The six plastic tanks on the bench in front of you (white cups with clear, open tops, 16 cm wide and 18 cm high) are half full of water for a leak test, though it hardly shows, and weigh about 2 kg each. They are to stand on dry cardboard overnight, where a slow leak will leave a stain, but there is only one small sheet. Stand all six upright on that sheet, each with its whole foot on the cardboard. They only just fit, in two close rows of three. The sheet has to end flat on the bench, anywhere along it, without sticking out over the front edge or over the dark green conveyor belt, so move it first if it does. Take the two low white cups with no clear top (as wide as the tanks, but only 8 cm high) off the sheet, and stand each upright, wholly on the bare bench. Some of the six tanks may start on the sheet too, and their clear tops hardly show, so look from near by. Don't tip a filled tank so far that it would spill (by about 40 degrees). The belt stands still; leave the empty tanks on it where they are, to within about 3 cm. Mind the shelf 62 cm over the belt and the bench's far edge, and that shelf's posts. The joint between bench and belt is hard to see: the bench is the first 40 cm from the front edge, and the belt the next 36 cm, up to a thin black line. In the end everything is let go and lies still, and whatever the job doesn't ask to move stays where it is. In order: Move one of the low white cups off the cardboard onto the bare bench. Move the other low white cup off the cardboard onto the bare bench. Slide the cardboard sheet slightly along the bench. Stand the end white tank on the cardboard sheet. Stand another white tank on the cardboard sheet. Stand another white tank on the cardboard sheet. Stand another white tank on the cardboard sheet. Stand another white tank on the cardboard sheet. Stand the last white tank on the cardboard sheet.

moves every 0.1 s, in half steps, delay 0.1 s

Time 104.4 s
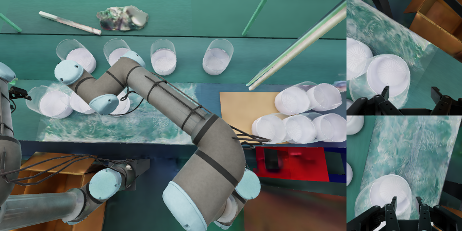C577 R415680305500600500522500403044 L303682307500600500413500450087

R479508478
R489504488
R495504493
R497502496
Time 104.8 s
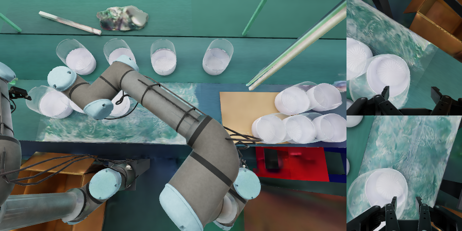C577 R412681302500600500525500403044 L303682308500600500413500450087

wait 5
R500504502
R500508502
R500512502
R500516500
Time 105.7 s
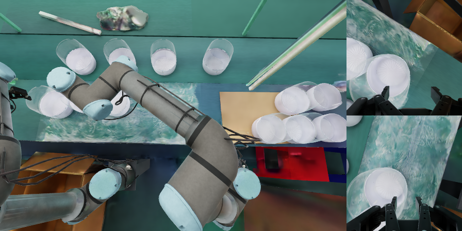C577 R411681301501600500526500403044 L303682308500600500413500450087

R502518500
R502518500
R502518500
R502520500
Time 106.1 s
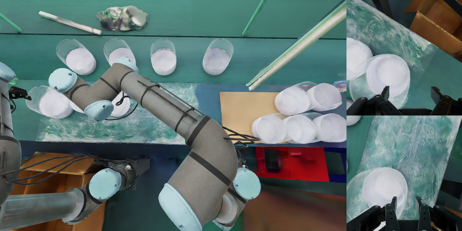C577 R411683301501600500526500403044 L303682308500600500413500450087

R502528500
R502536500
R500542500
R500546502
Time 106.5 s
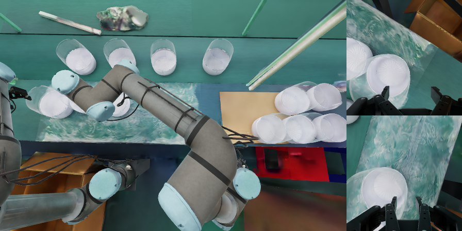C577 R412686301501600500526500403044 L303682308500600500413500450087

R500538502
R500538502
R502536500
R502536500
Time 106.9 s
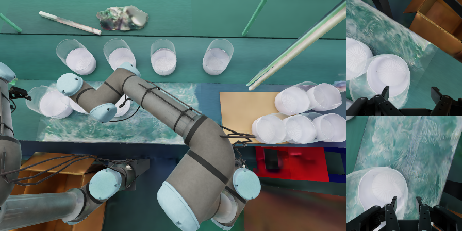C577 R411691301501600500526500403044 L303682308500600500413500450087

R502534500
R502532500
R500530500
R500526500
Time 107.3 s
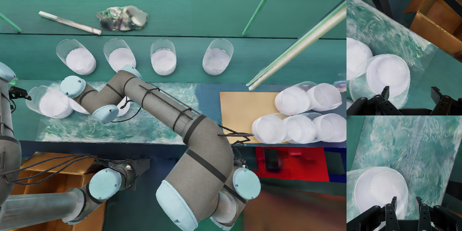C577 R411695301501600500526500403044 L303682308500600500413500450087

R500524500
R502522502
R502518500
R502512500500500500460
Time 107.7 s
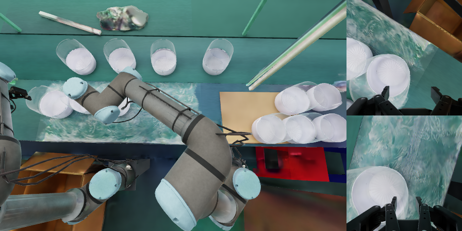C577 R411698301501600500526500403044 L303682308500600500413500450087

R502508500500500500460
R500504500500500500460
R500504502
R500502502500500500468
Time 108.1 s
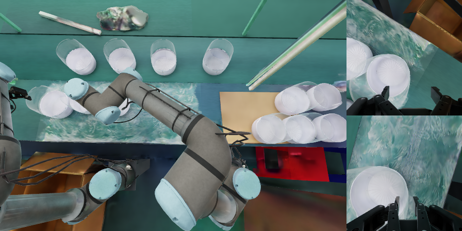C577 R411698301500600500526500403017 L303682308500600500413500450087

R500502500498500500483
R500502500500500500488
R500502500500500500488
R500500500500500500488
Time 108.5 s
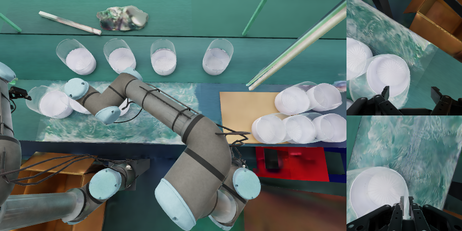C577 R412698301500600500526500403012 L303682308500600500413500450087

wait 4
R500488500
R500476500
R500464500
R500464502
R497464505
R497468505
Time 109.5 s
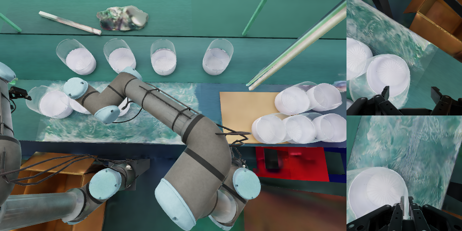C577 R412697301502600499526499403011 L303682308500600500413500450087

R497474505
R497478505
R497480505
R497482505
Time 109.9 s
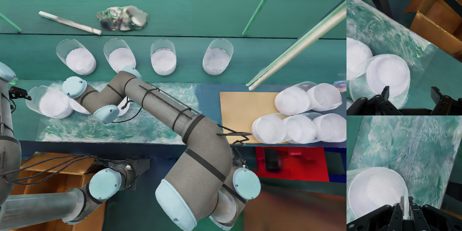C577 R412696301501600499526499403011 L303682308500600500413500450087

R496488503
R498494502
hold
hold
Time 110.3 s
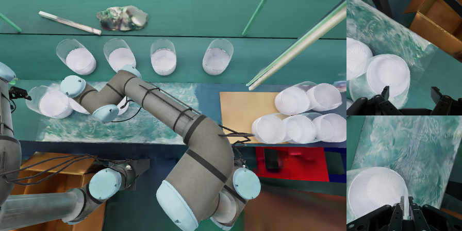C577 R412694301500600500526500403011 L303682308500600500413500450087

hold
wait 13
R516496511500506500490
R567492542500526500490
R639488576500554500490
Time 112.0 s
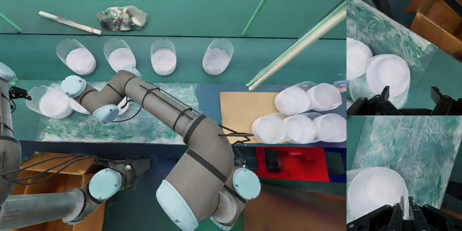C577 R412694302501600500525500403011 L303682307500600500413500450087

R717480608500584502490
R692480593500574502490
R738484591500590502490
R766490576500600502490
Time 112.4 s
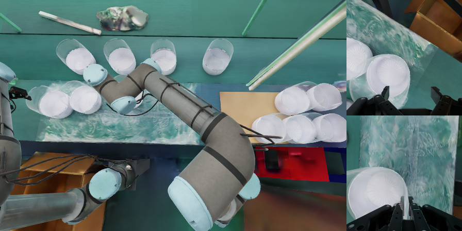C577 R433693312501600499498499400011 L303682307500600500413500450087

R719494555502582502490
R733500542502588500490
R715504523502582500490
R682504513500570500490
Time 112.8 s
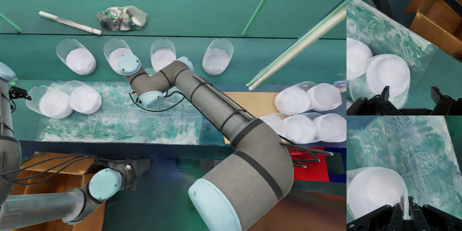C577 R464693320500600499458500409011 L303682307500600500413500450087

R632504507500552500490
R580502503500532500490
R541500500502518502490
R518498500502508502490
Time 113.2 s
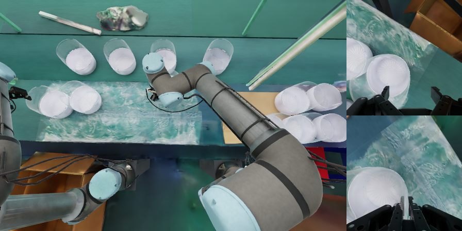C577 R479694321500600499441500419011 L303682307500600500413500450087

R508496500
R502496502
R500496500
hold
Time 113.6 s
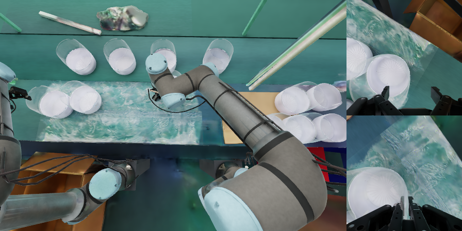C577 R480693321500600500439500421011 L303682307500600500413500450087

hold
R514498507500504500490
R556498524500512500490
R621496547498528500490
R696496565498546498490
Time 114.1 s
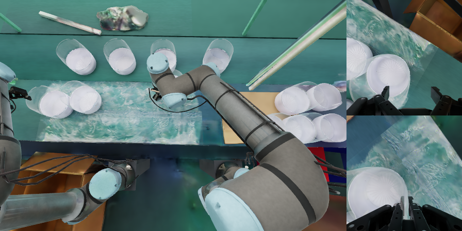C577 R483693322500600500437500422011 L303682307500600500413500450087

R769496573498562498490
R729498555500552498490
R769500543500562500490
R798502521500570500490
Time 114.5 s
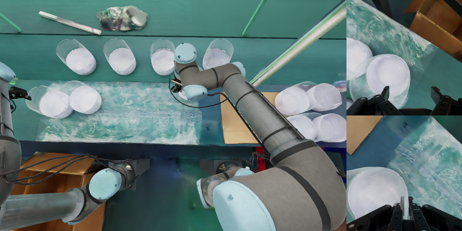C577 R512692331500600500421500439011 L303682307500600500413500450087

R742502509500558500490
R769504488500566500490
R774506464500570500490
R717506465500556500490
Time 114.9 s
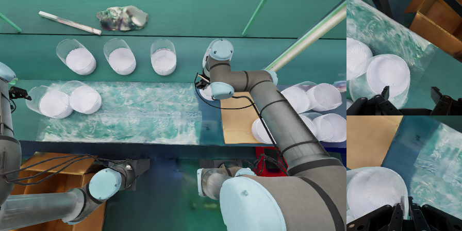C577 R545692332500600500407500463010 L303682307500600500413500450087

R722510446498560500490
R705512435498558500490
R686512431498554500490
R649512438500544500490
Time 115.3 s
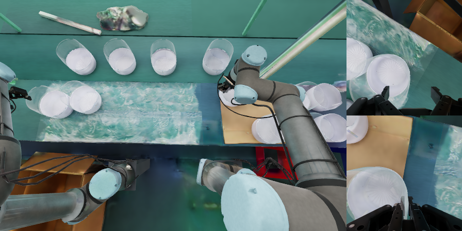C577 R569693327500600500401500484010 L303682307500600500413500450087

R599508454500530500490
R558506472500518500490
R529504484500510500490
R513502493
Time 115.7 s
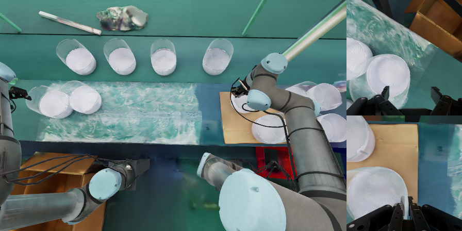C577 R583694321500600500400500499010 L303682307500600500413500450087

R505502497
hold
hold
hold
